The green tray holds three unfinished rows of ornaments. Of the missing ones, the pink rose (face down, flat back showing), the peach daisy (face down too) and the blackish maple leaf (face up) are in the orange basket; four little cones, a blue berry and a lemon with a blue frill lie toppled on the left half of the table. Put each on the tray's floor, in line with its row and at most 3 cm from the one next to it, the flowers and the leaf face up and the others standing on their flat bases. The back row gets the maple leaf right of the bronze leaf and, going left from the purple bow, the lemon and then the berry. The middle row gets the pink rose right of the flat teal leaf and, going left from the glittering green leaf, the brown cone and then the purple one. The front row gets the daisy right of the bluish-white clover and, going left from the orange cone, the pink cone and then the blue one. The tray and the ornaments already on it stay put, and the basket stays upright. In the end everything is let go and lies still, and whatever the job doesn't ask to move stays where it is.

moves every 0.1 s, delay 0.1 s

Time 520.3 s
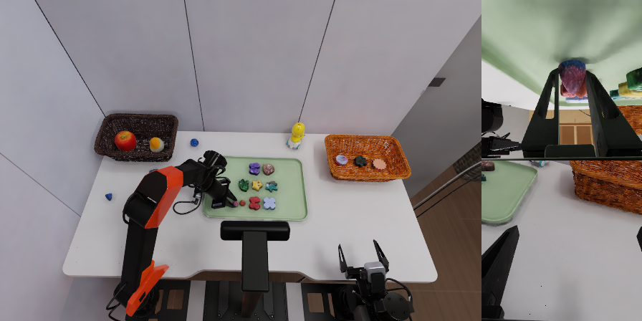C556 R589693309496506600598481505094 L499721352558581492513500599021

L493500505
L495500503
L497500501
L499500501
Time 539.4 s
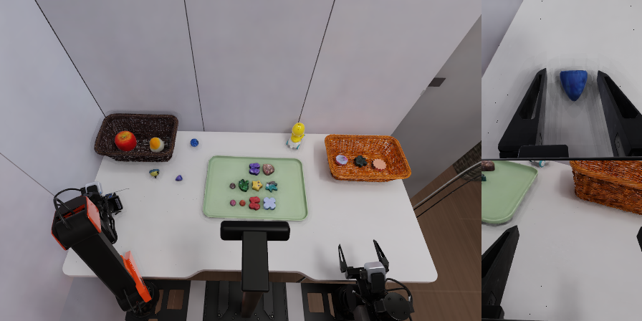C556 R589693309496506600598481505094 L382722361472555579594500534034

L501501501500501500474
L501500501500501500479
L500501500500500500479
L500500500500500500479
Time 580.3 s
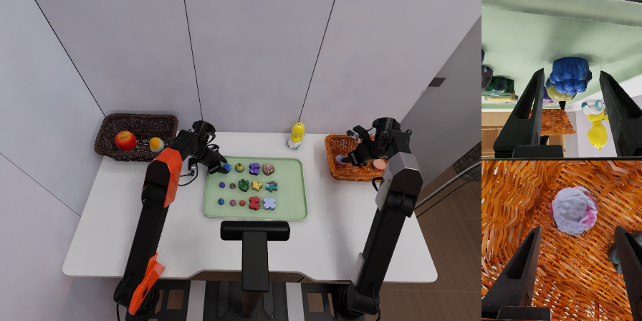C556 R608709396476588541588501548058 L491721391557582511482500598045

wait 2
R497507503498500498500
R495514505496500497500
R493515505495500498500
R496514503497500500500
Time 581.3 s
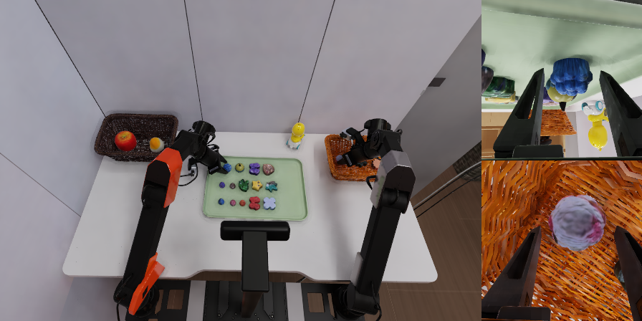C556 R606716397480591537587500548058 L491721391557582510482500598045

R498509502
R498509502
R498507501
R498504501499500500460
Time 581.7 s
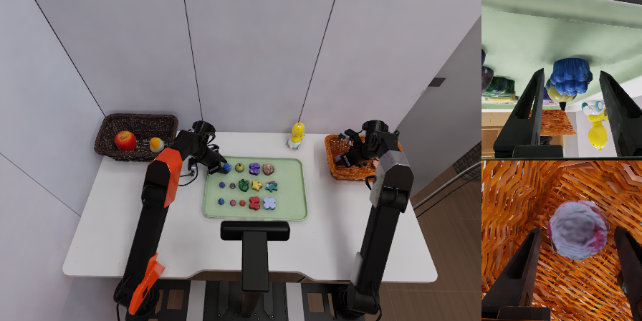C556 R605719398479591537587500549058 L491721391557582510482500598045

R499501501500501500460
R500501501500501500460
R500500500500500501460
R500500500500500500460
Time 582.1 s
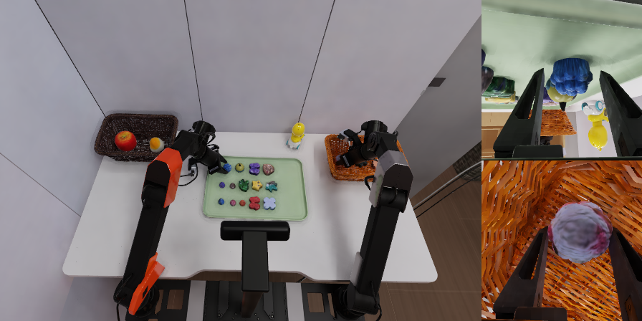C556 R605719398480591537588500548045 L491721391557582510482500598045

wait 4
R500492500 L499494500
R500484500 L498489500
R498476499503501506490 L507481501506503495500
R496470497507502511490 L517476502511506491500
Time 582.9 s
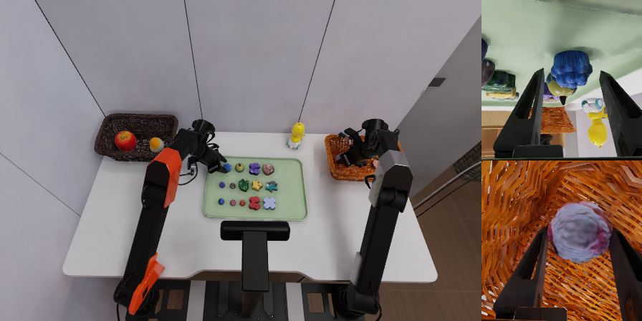C556 R605716398478590537588502548045 L491719391558581511482500598045

R496467493509503514490 L527472498514507489500
R495463491511503516490 L534470495515507487500
R490466490510503515490 L537473491513507488518
R487470490509503513490 L534477492512506489518
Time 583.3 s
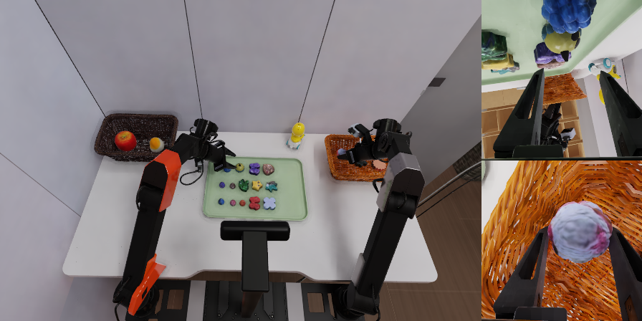C556 R601705396461579547587515546045 L501709391570568519489484598049

R488477491508501510490 L528482493510505492509
R486481491508500509490 L528484493509505492500
R483482491508501510490 L532483493510505491500
R483484490507501509490 L532484492509505491500
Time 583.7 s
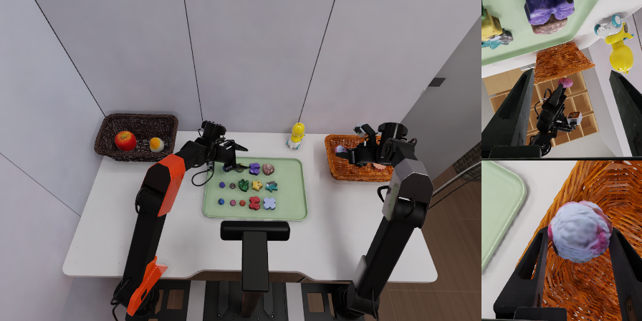C556 R595697393450567555585525546045 L513703389580556523493471595063

R480484489507500509490 L533485491509506491500
R477485489508499510490 L534485492510505491500
R478487490507499509490 L532487491509505491500
R478489489506499508490 L533488491509505491500
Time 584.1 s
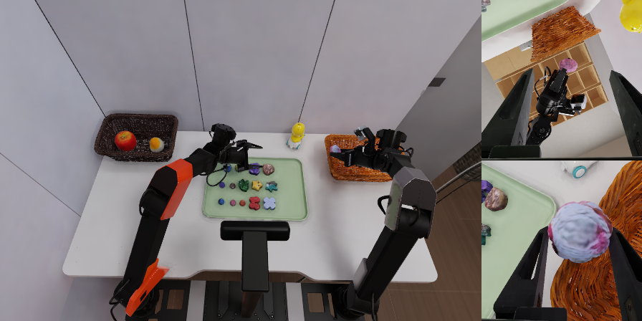C556 R588693390442554561582532548045 L526696386588542524495459591063

R476488489506498509490 L534489492509504490500
R477490489506498508490 L532492492508504491500
R478491490506498508490 L532494491508504491500
R476491489505497509490 L533493493509504490500
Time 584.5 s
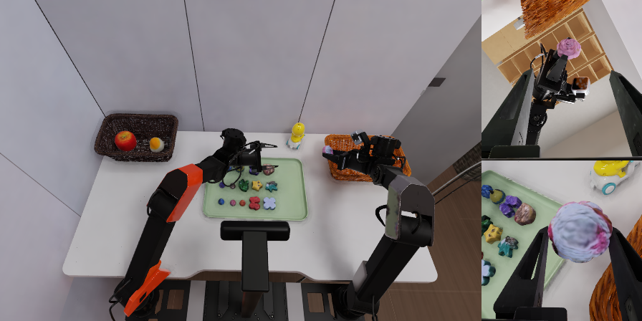C556 R579689387436542564576539551045 L538690384594526523493448585063

R480493490504497507490 L529495493507504492500
R483494492504497506490 L524498495507504492500
R486494493504498506490 L521496496507504492500
R487496494504498505490 L519498496506503493500
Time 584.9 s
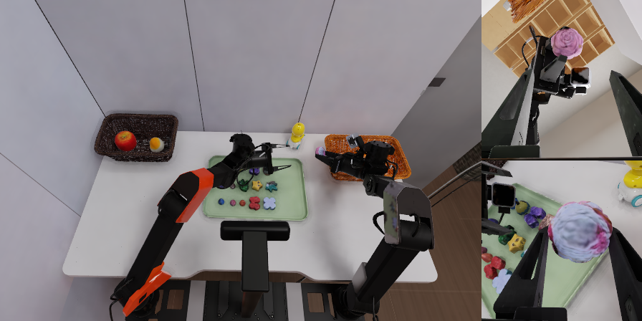C556 R572687384430531564570544556045 L548687382597511521490440579063

R489497494503498504490 L517499495505503494500
R493497496502499503490 L511500497503502497500
R494497497502499503490 L509500497503502497500
R494497497502499503490 L509498497504503496500
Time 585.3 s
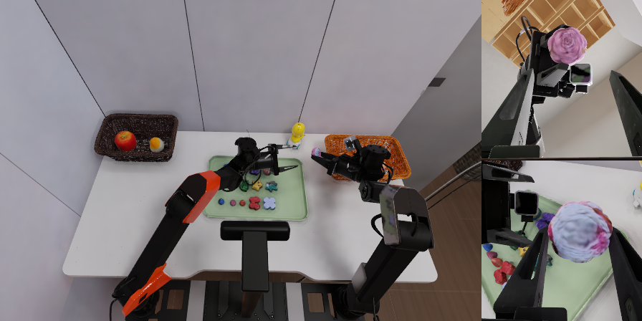C556 R568686383427525564567546558045 L553685381598503519488436576063

R494498496502499502490 L510499496505503495500
R494499496501499502490 L510501497504503496500
R494498497501499503490 L510501497504503496500
R494497497502498503490 L509500497504503496500
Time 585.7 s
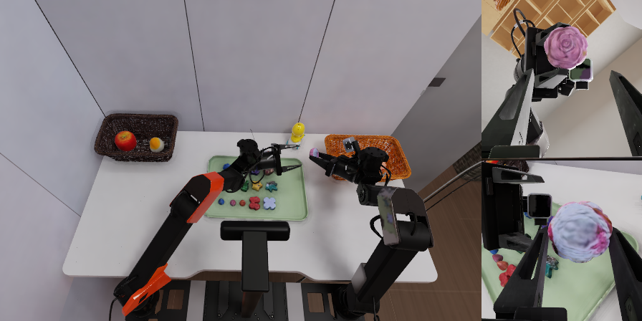C556 R566685382426522564565547559045 L556684380599496515486432572063

R497499498 L507501497502502497500
L504502498
L502501498
L502499498
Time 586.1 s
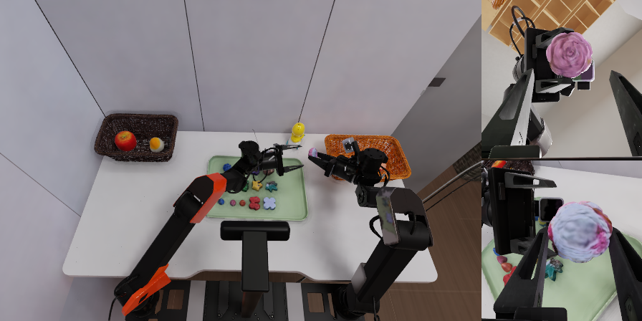C556 R565685382425519563563547561045 L557684380599493514485430570063

L502499498
L502500498
hold
hold
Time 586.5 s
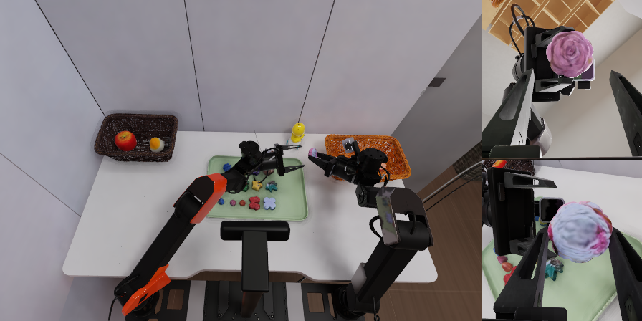C556 R565685381425519563563547561045 L558684380599492513485430570063

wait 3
L507498501
L513498502
L515499501
L512502502
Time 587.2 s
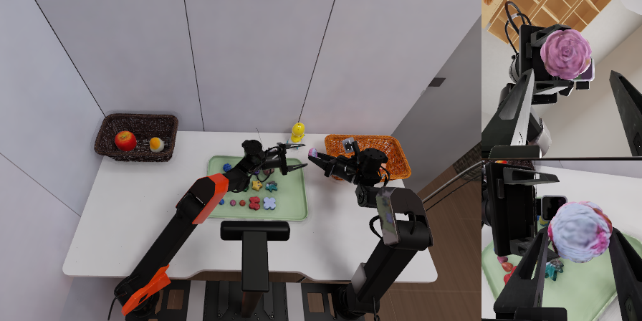C556 R565685381425519563563547561045 L561682380599491513485430569063

L509503503
L508502503
L508502502
L506502501
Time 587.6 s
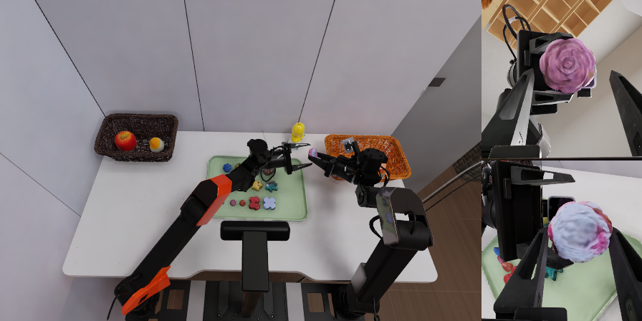C556 R565685381425519563563548561045 L564682380599491513485430570063

L505502501
L506502502
L504501501500500501460
L502502501500500501460
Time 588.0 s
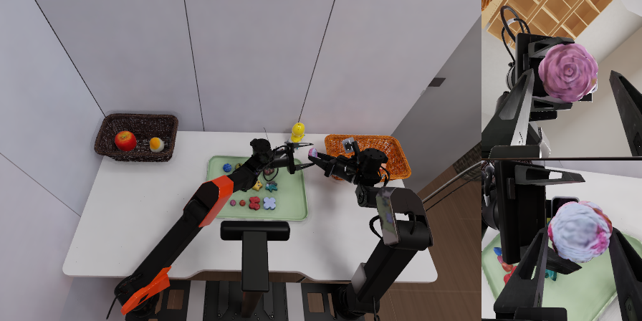C556 R565684381425519563563547561045 L567682380599492512485430570056

L500501501500499501460
L499501502500499500460
L499500502501499500460
L499501502500499501460
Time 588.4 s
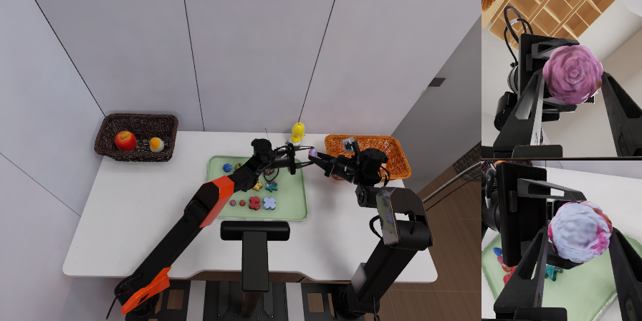C556 R565684381425519563563547561045 L567682380599492512486430570046

L499500502
L499500502
hold
hold
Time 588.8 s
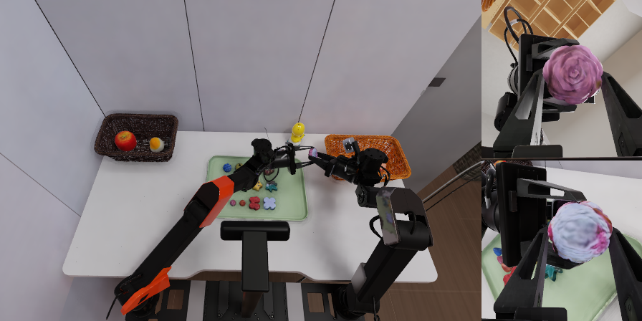C556 R565684381425519563563547561045 L567682380599492512486430570045

R499500500500500500518
R500500500500500500518
R503499497500500500514 L499500499
R507498494 L497500498
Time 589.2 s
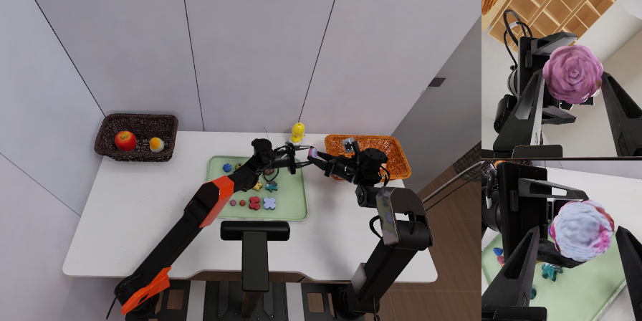C556 R565684381424519563563547562061 L567683381599493513486430570045

R514497490 L494500498
R518495487 L490496498
R520497489499503498500 L488497498506501502490
R521499492497505497500 L489498498512501505490
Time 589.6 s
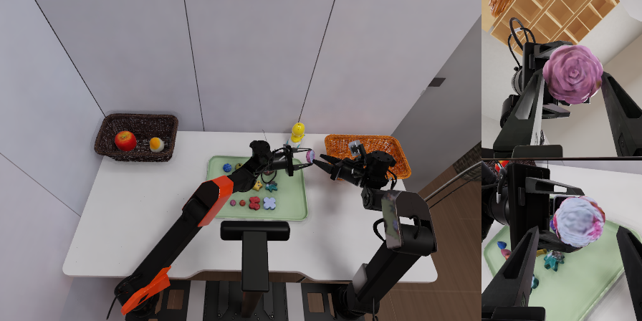C556 R569684377424520562563548561061 L565685380599495513487429570045

R522500495496507497500 L491500497515502507490
R522500498496507496500 L492502496516503508490
R523501501496507495500 L492505496516502509490
R524503503495508495500 L492506496515502510490
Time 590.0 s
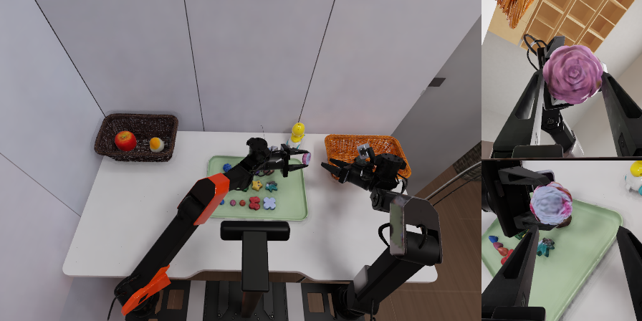C556 R577686375430527566569549553061 L562687379599503510497414552045

R524504504495508494500 L493506495515503511490
R524505505494507494500 L494505495515503510490
R525505506494507494500 L494506495515503510490
R525506507494507494500 L494506495515503511490
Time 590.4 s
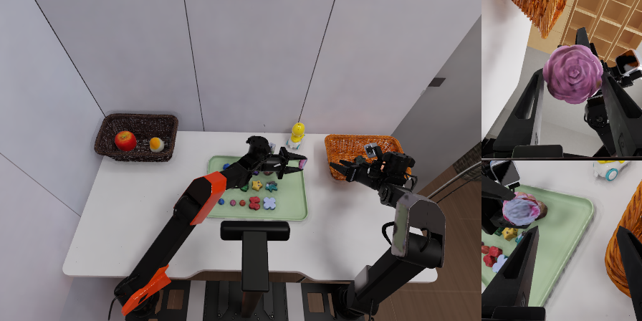C556 R586688376439538570578546542061 L560692377598517508513406530045

R525508507493507494500 L495506495515503511490
R526509507493507494500 L496505495515503510490
R526509507493507494500 L496507494515504510490
R526510508493507494500 L497508493515504511490
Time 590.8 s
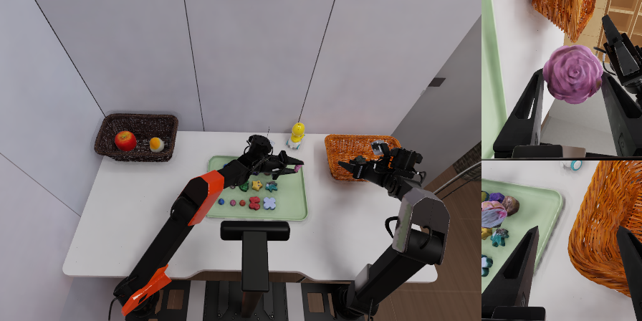C556 R595691378450549571585543530061 L557697376595531510530405507045

R525510508492506494500 L497508494514504511490
R526510508492506494500 L497507493514505511490
R526510508493506494500 L497507494515505511490
R526511508493506494500 L497507494514504511490
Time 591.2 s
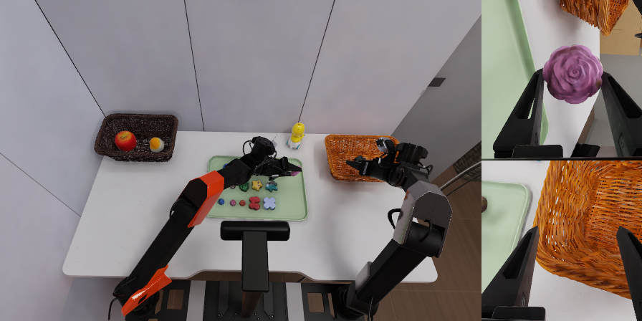C556 R605694381460561569591538519061 L555703374589544513546413484045

R526511508492506494500 L497507494514504511490
R526511508492506494500 L498507494514505511490
R526511508492506494500 L498507494514506511490
R526511508492506494500 L498508494514506512490
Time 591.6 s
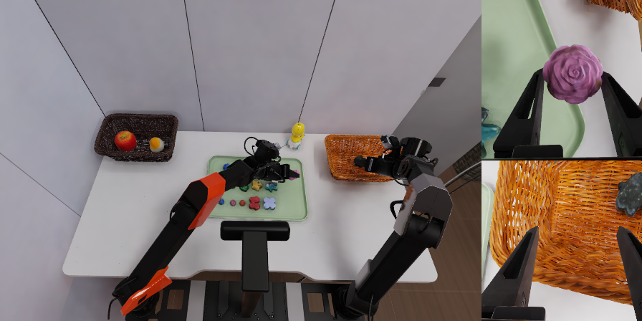C556 R614698384471571565595531508061 L553707373581556518558428464045

R525511508492506494500 L497509495513505512490
R525511507493506494500 L498508495513505512490
R524511507493506494500 L498509495514505512490
R524511506492506493500 L499508495514506512490
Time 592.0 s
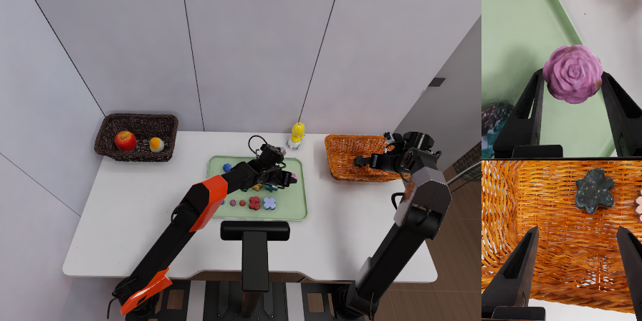C556 R623702386483579559597523497061 L551712372571566526567449446045

R523510507492505494500 L499509495513506512490
R523510507493505494500 L498509496512506512490
R522511506494506494500 L499508496512506512490
R518510504494505495500 L500507496511505510490
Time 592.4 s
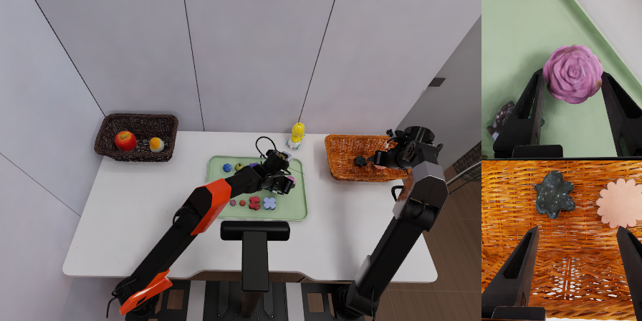C556 R632705389495586552598513488061 L549715371561572534569474432045

R513507503495503497500 L501506496507504507490
R511505503496503497500 L500506497507503507490
R511505502497503496500 L500505499508503507490
R509505502497503497500 L502505497507504506490
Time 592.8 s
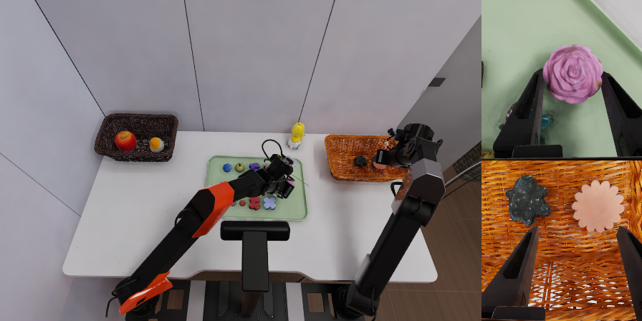C556 R637707390502589546598507483061 L548717371553574541568492427045

R507504502497503498500 L501505497505503505490
R507504502497503497500 L502505499502501502490
R507504502497503497500 L502506499
R506504502498502498500 L502506499
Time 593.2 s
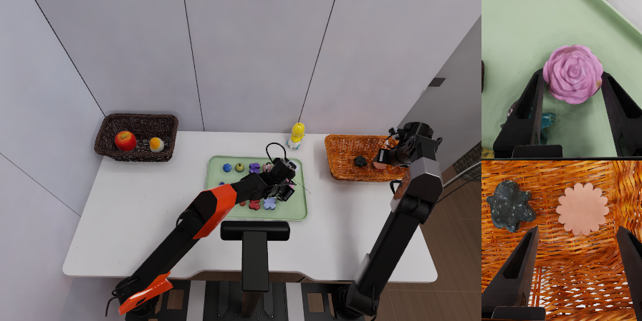C556 R640708390507590543598502478061 L548719370550575544566500425045

R504503501 L501504498500501499514
R502502500 L502501499500501499510
L501500499500500500507
L502499500
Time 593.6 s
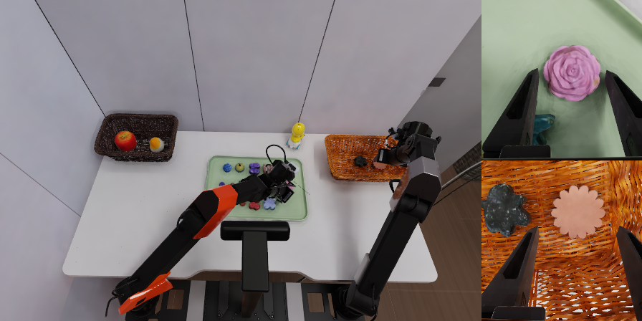C556 R641709391509591542597501478061 L548721370550575544565501424055

L502499499
L502499499
hold
hold
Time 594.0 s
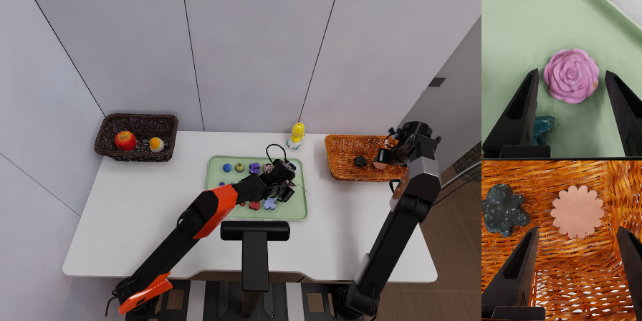C556 R641709390509591541597501477061 L549721370550574544565501424055

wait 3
R501508502
R501515504
R501517503
R500515503
R500512503
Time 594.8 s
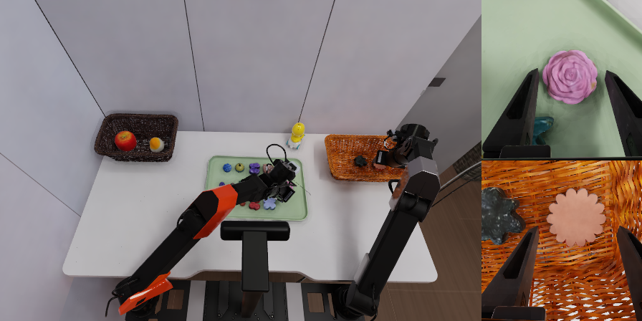C556 R642713391509591541597501477061 L549721370551574544565501424055

R500510503
R499509503
R499508503
R499508503
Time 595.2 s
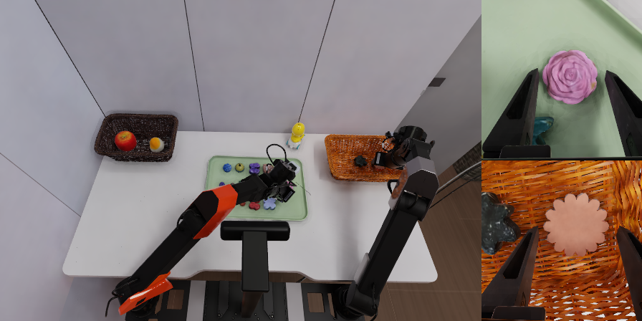C556 R642717392509591541597501477061 L549721370551574544565501424055

R499508503
R499507502
R499504501500500500460
R499502501500500500460
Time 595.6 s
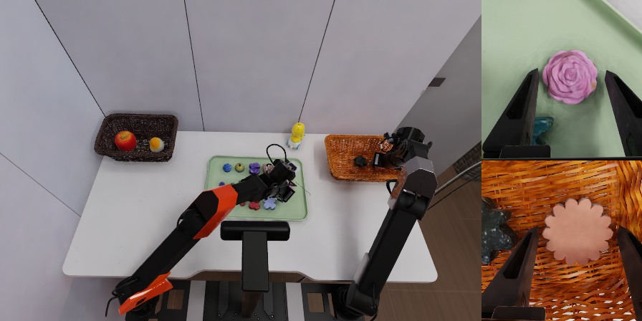C556 R642719393509591541597501477057 L549721370551574544565501424055

R499500501500500500460
R499500501500500500460
R499501501500500500460
hold
